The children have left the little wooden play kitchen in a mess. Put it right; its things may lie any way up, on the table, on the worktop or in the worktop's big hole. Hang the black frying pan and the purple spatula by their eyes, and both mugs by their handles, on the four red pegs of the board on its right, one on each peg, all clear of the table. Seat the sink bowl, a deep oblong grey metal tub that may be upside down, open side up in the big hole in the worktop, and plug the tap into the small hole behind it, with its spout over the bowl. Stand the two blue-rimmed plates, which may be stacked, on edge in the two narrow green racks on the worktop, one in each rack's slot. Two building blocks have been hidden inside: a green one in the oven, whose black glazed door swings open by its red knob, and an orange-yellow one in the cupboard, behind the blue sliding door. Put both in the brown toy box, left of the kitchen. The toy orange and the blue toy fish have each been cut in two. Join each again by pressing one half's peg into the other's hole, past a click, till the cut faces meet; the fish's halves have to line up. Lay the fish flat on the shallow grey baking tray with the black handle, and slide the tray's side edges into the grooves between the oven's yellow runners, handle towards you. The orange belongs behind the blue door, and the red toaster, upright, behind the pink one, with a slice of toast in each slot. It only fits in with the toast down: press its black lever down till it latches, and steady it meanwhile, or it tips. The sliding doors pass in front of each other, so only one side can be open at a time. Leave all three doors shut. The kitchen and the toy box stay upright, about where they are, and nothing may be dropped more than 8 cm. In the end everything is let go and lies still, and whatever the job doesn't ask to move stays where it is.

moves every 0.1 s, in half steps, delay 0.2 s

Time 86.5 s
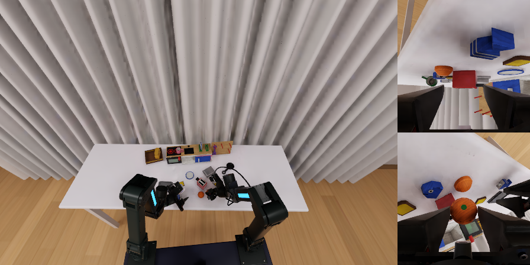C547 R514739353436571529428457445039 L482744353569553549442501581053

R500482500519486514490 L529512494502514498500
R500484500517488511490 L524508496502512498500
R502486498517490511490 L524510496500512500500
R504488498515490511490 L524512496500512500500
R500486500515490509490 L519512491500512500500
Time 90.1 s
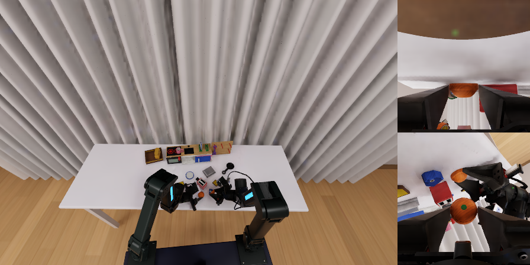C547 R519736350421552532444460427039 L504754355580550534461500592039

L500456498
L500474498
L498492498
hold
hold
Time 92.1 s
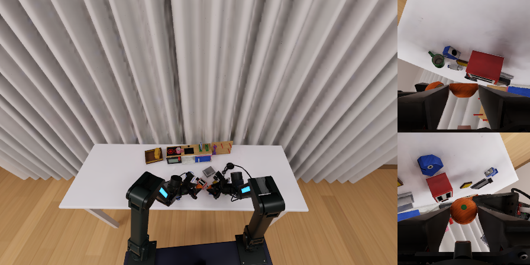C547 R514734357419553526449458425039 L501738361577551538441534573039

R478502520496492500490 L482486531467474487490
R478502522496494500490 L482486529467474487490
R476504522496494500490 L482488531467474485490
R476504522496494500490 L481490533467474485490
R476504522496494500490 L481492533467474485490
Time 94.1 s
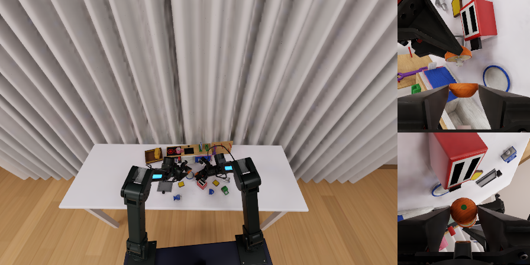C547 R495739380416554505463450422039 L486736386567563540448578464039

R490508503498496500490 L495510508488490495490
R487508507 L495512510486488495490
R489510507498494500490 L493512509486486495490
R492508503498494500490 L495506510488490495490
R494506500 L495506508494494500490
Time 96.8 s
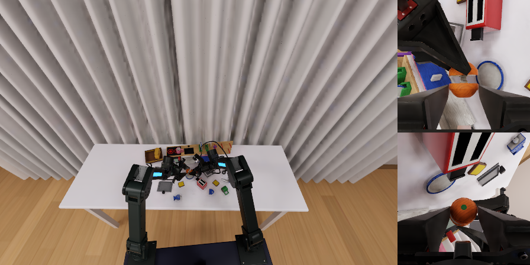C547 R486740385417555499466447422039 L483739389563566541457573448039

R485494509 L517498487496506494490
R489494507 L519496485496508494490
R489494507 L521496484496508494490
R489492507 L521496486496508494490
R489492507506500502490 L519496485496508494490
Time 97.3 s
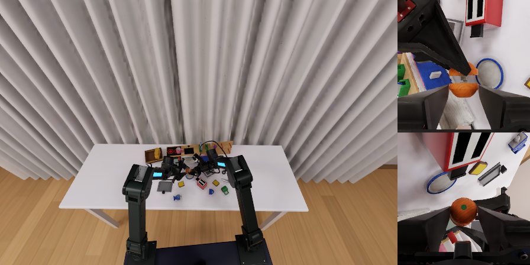C547 R486740386417556499465446423039 L482740390561567543457573447039

R489492509506500502490 L519494487498508494490
R489492509508500503490 L519494487498508494490
R489492509508500503490 L519494487498508494490
R489492509508500503490 L519494489498508494490
R491492509508498503490 L519494489498508494490
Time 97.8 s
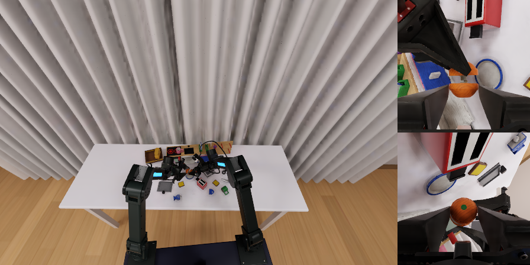C547 R486740385417556498465446424039 L482740390561567542457573447039

R491492509508498503490 L519494487498508494490
R489492509508498503490 L519494487498508494490
R489490509506500502490 L519494489498508494490
R491490509508500503490 L519494489498508494490
R500494506508500503490 L513492491498508494490
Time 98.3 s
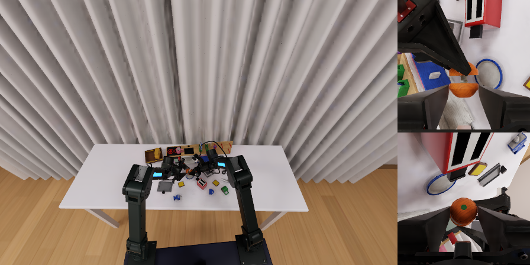C547 R486740385417556498465446424039 L482740390561567542457573447039

R508496501508498503490 L508492495498508494490
R506494502506498500490 L508492495500508494490
R510496501 L498494506
R514500499 L491496511
R518502497 L491496511
R512502501 L489496513504496502490
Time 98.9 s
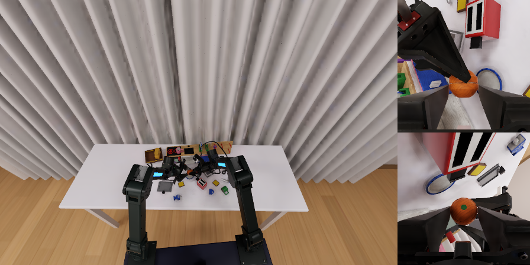C547 R487740385416555499467447422039 L485739387566565537458573447039

R508504505 L485498515504494504490
R504504506 L485500515504494504490
R504504506 L487500513504494504490
R502506506 L489502509502496504490
R502508504 L489502507
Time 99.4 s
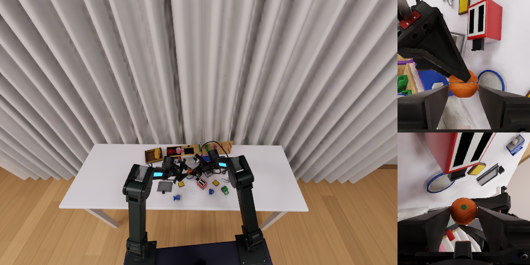C547 R487739385416554499467448421039 L486739387567564537458574448039

R502508504 L494504504
R502508502 L496504502
R504508502
R504506500
R504506500
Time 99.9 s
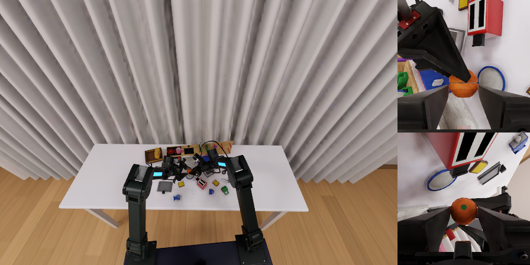C547 R486739386416554499468448421039 L485739388566565538457574448039

R506506500
R506506500
R506506498
R506506498
R506506500
R504504500
R504504500
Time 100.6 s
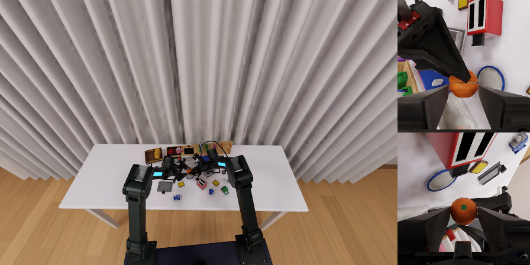C547 R486740386416554499467448421039 L485739388566565538457574448039

R504504502
R504504502
R504504502
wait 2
R500502500500502500514
R500502500500502500513
R500500500500500500509
R494490500
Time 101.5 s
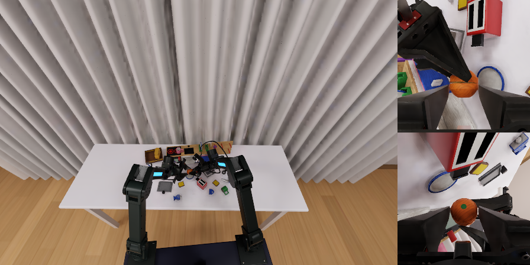C547 R487741386417556500465448422045 L484739388565565538457574448039

R494492498502496504500
R494494496
R494494498
R496496498
R510488499
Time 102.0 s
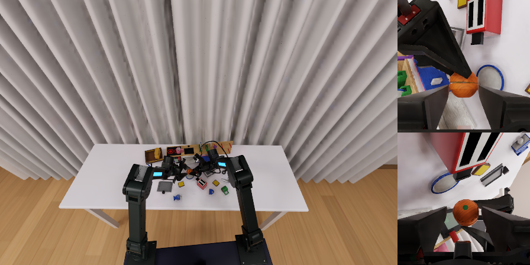C547 R487741386417556500465448422050 L484739388565565539457574447039

R526482500
R536476501
R540474499
R536482497502508498500 L476484502
R531486492504512496500 L449468506
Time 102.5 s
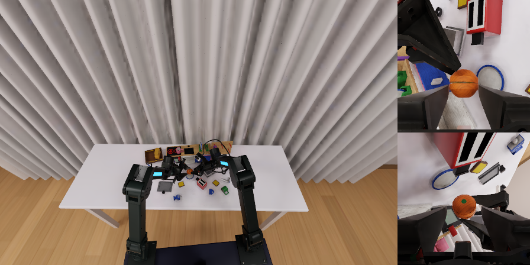C547 R491737386417555500466448422050 L484739388565565539457574448039

R528490498505516492500 L431458509
R522492506505514492500 L454476502
R532492503505518492500 L463488509503502508490
R544490498507522491500 L462492521509502515490
R554486498509526489500 L466496523518500526490
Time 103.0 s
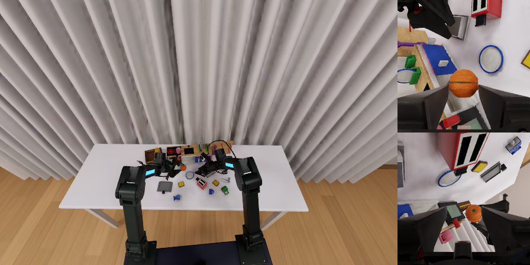C547 R497734385418557507460451423050 L474732391565565540458574448039

R558484501509528487500 L479504516524498532490
R559486495509528487500 L493508511527500534490
R563488493509530487500 L497508514529500534490
R565488493509530487500 L495508518531498537490
R567486493509530487500 L495508518531496537490
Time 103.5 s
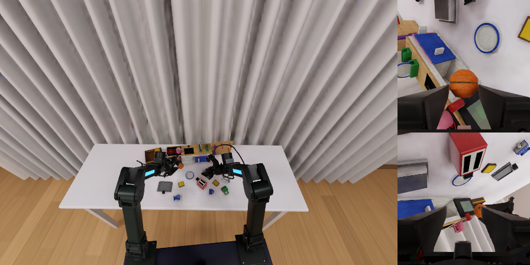C547 R509731381426563525441459430050 L470732395552569550443572460039

R569486491509528487500 L497508518529496536490
R569486489509528489500 L499508518529496536490
R571486490509528489500 L499510518529496536490
R573486488509528487500 L501514516529498536490
R573486488509530487500 L503514516529496536490
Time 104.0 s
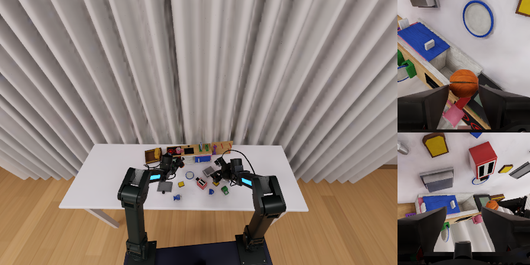C547 R524728377439567543425469441050 L470734398533567566426562474039

R575486486509530487500 L505512516531496537490
R575486486509530487500 L507512515531496537490
R576486484509528487500 L505512514529496536490
R576486482509528489500 L507514515529496536490
R576488482507528489500 L509516513529496536490
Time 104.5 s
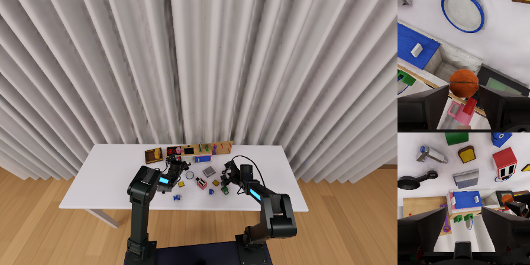C547 R540725372456568559412481457050 L473738401516557581411544486039

R576488482507528487500 L513516513531496537490
R574486480507528487500 L515512513531494537490
R549492488505518490500 L507502509520496524490
R543492489505516490500 L506502506519496520490
R545492490505516490500 L506508506519496520490
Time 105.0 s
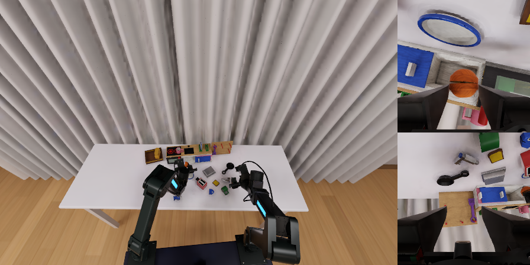C547 R556722368474567570404490474050 L478742403502540591403521493039

R547492488505518490500 L506514502516494521490
R533494493504512494500 L506506500511496515490
R529494494502512494500 L504502502511496513490
R526492496502512494500 L502506502509498513490
R526492496504512494500 L502510500507498513490
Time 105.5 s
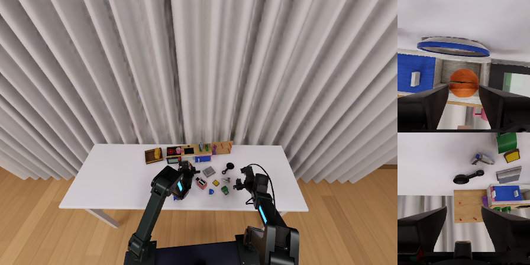C547 R563721365484566574402495483050 L481744405497529596401510494039

R525496494502510496500 L504508500507498511490
R524494496502510496500 L504506498507496509490
R524492496504510494500 L502508498507496509490
R522494496504510494500 L500508498505496510490
R520494498502508494500 L498508498503498508490
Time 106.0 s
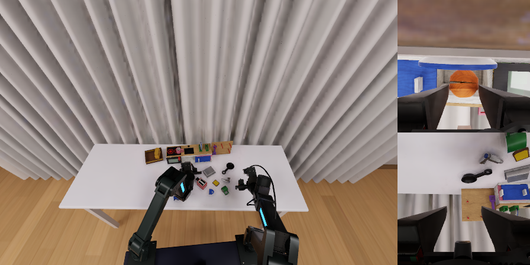C547 R567720364489565575401497488050 L482745405495522597400503494039

R514494501502506496500 L496504498
R510494501 L496504498
R510494501 L496504498
R510494501 L496506498
R508496503 L496504498
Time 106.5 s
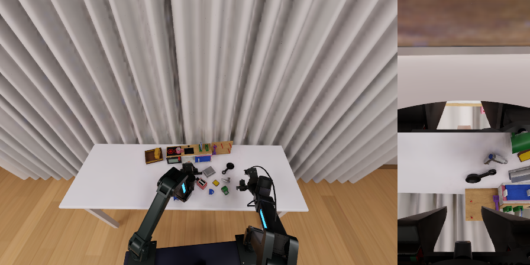C547 R569720364492565576400499491050 L483745406494520598400499494039

R506496502
R504496502
R502496502
hold
hold
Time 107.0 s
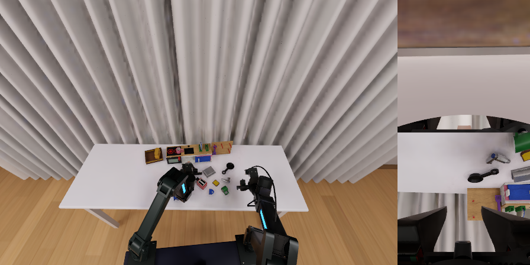C547 R570719364494564576400500492050 L482746405493520598400499493039

hold
L499500518
L497502534
L496506544
L493510542
L498508528
L500506522
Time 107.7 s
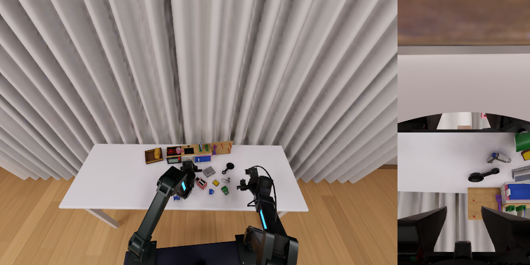C547 R570719364494564576400500492050 L482746411492519598400499492039

L500506524
L500508524
L496508520
L499506510
L501506510
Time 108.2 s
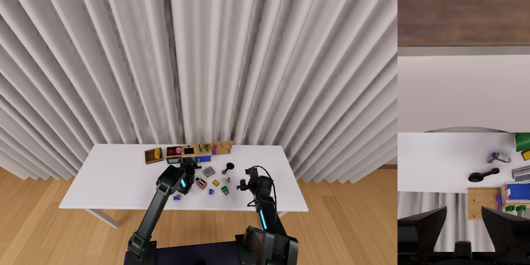C547 R570719364494564576400500492050 L482746417492519598400499492039

L501506514
L499508516
L499508516
L501508510
L502506504
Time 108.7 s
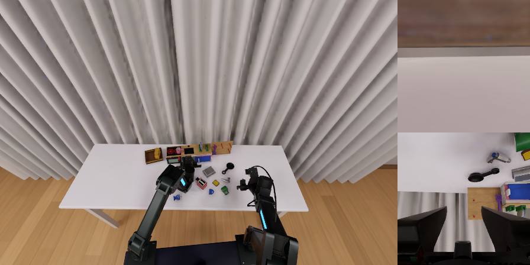C547 R570719364494564576400500492050 L481747420492519598400499492039

L500504502
L500504502
L502504502
L502504502
L502504502
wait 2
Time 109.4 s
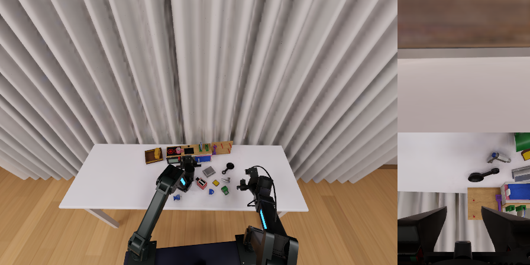C547 R570719364494564576400500492050 L481747421493520598400499493039

hold
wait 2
L500500500500500500514
L498500498500500500514
L498500500500500500511
hold
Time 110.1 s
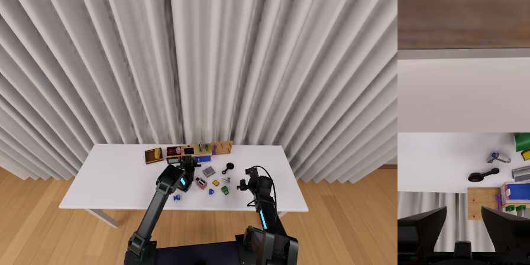C547 R570719364494564576400500492050 L481748421493520598400499493046

hold
hold
hold
hold
hold
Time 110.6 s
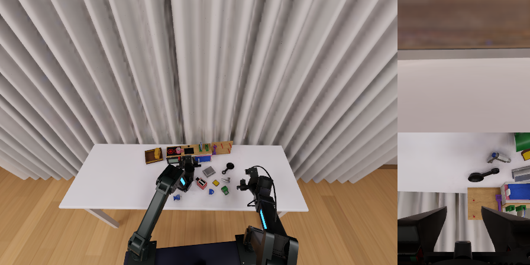C547 R570719364494564576400500492050 L481748421493520598400499493052

L502498476
L504494452
L507488440
L511482441
L513474457496508498465
L518466471486516497465
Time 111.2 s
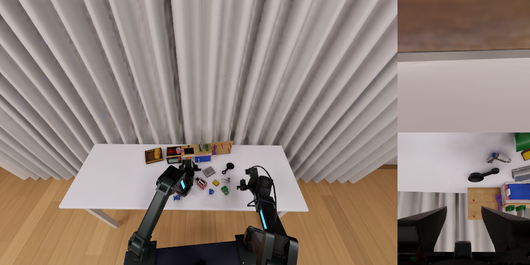C547 R570719364494564576400500492050 L481748412493521597400497494052

L531464484480522496478
L537476487478526498495
L539490491476526500500
L541494495476526500500
L526498498482516501500
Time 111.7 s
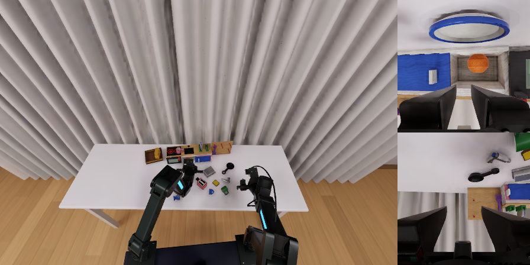C547 R570719364494564576400500492050 L488740406508532594400498509018

L524502500490508499500
L522506502494504500500
L524506502
L524506500
L520504502
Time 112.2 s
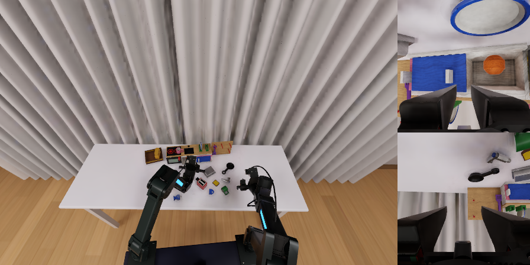C547 R570719364494564576400500492050 L494740406517541590402499519018

L516502503498500498500
L514504503
L514504501
L510502501
L504500500
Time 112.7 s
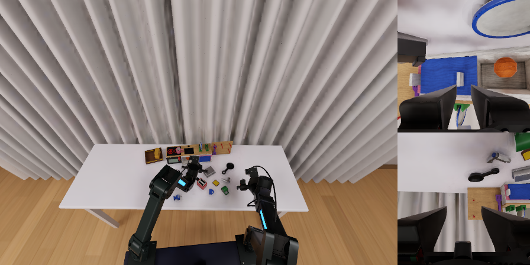C547 R570719364494564576400500492050 L498741407519542589402500521018

hold
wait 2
L503504510
L504508520
L504512524
L504512524
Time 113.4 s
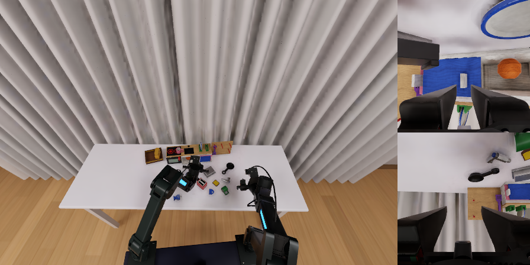C547 R570719364494564576400500492050 L499742408518542589402500520018

L502510520
L503508514
L490504505
L474502500
L452500496
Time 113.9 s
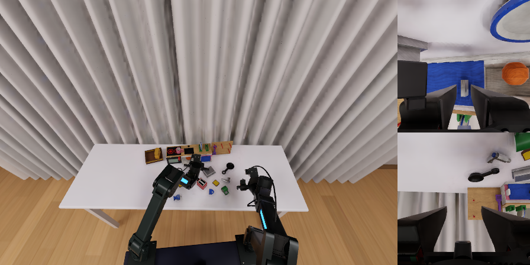C547 R570719364494564576400500492050 L500744412518542589402500520018

L442492497
L434492497
L438492497
L448492498
L470492502
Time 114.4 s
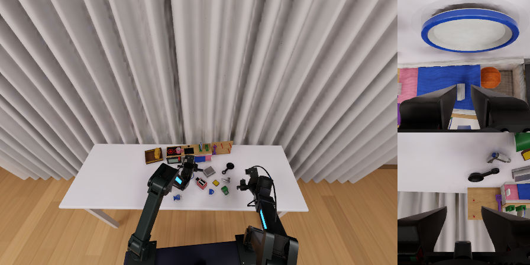C547 R570719364494564576400500492050 L489746410518544588402501520018

L476492502
L476492500
L472492500
L476492500
L480492500
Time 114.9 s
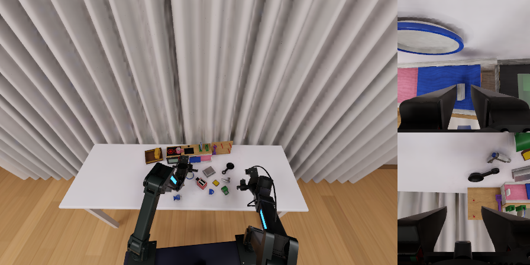C547 R570719364494564576400500492050 L482746410519543588402501520018

L482492501
L482492501
L482492501
L486492503
L492492503
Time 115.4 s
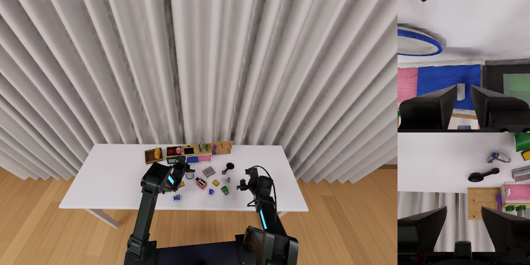C547 R570719364494564576400500492050 L477746409519543588402501520018

L496492502
L496492502
L496492502
L496492504
L496494504
L498494502
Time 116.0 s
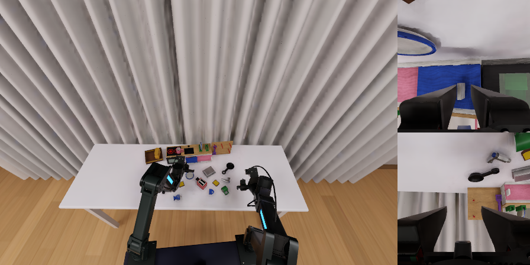C547 R570719364494564576400500492050 L476745409519543588402501521018

L498494502
L496496502
L496500502
hold
hold
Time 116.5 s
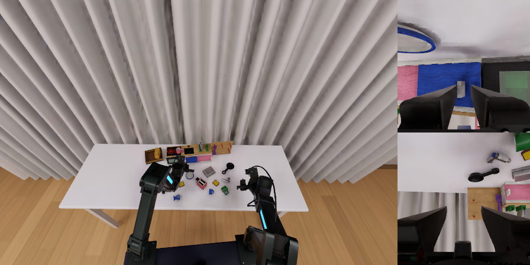C547 R570719364494564576400500492050 L476745409519543588402501521018

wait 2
R472510504500484500500 L506498502
R441518507500468500500 L512498501
R421524510500456500500 L512496495
R419524510502454500500 L511496485
R421524510502454500500 L515490469496504500500
R421522510502454500500 L517486457496504500500
R449512506502470500500 L515494469
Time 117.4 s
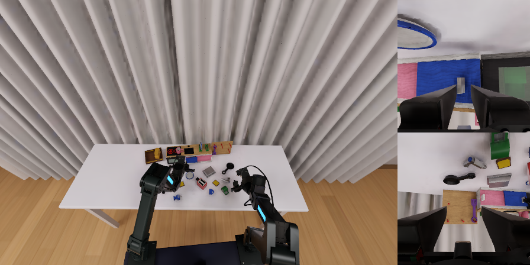C547 R556724366474565572406499467050 L476743409517541589402499519018

R453510506504472500500 L499494460492502497500
R443514506502468500500 L482488444488498497500
R448512504502470500500 L484488455490498497500
R448512504502468500500 L478492454490496499500
R439518505500464500500 L468494445486496499500
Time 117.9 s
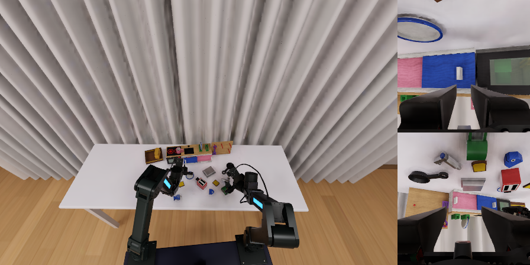C547 R543728367457565563417499444050 L473738400514543589401499516018

R448514502500470500500 L475494456488498499500
R448516500500470500500 L473496456490498497500
R440518503502466500500 L466496447488498499500
R448516500500470502500 L473496458490500497500
R448514500500470502500 L473494460490500497500
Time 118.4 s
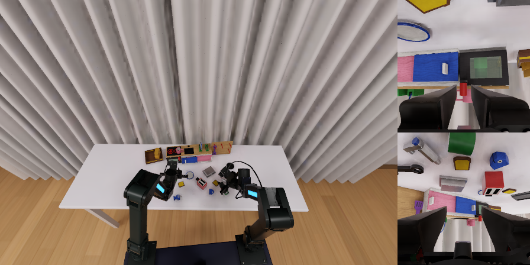C547 R531732369444565551432500426050 L463734390508548587400499510018

R442518499500466502500 L468496451488500497500
R448518494498470502500 L475496458490502497500
R448518494498468500500 L473498458490502497500
R440522497498464500500 L468496451488502499500
R450520494498470502500 L475498462490502499500
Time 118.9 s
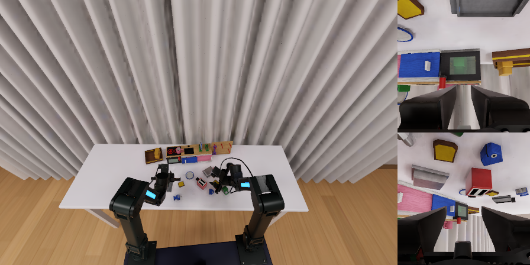C547 R519735371434564538451501413050 L452730382503551586400500504018

R451520490496470502500 L473498460490504499500
R442520493496464502500 L466496453488502497500
R450518492496470502500 L473498460490502497500
R453522488496468502500 L475500458488504497500
R444524492496464500500 L468496453488504497500
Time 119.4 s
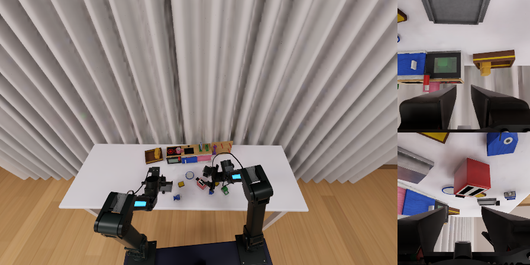C547 R507739373427565521474501404050 L441726373499554584400500499018

R451520488496470500500 L475498462490504497500
R451520486494470502500 L475500460488504497500
R446522492494466502500 L470496453488504497500
R455520488494470502500 L477498460490504497500
R457520485494470502500 L481500458490504497500
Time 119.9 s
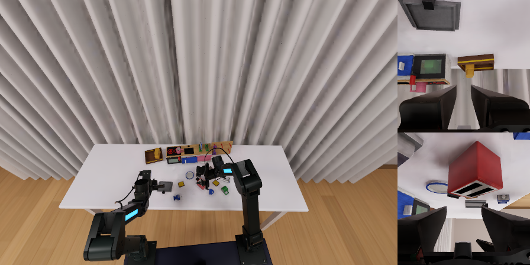C547 R495742375424565504496502400050 L430723365495557582400499494018

R457520487494470502500 L477496460490504495500
R457520487494470500500 L477496462490504495500
R475514482494480500500 L496502476492508495500
R481512482492484501500 L501498482494508496500
R481512486492484501500 L499496482496506496500
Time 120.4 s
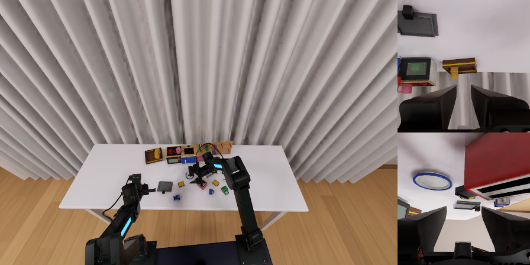C547 R484746376425566488518503402050 L420721357491561579401498490018

R477514486492484501500 L499496482496506496500
R481512482492486501500 L503498484496506496500
R487510483494488502500 L505498488496506496500
R489510485494490502500 L505496490496506496500
R489510487492490501500 L507496491496506494500
